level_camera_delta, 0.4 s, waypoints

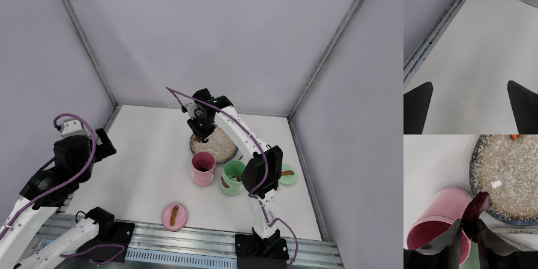R 6 630 483, -32 90 29, 70 2 71, 19. L -375 537 372, -33 32 89, 92 -7 37, 89. Camera 834, 1 78 62, 100 -2 0

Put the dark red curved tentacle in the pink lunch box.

R506502409497517494481 L500500500500500500500
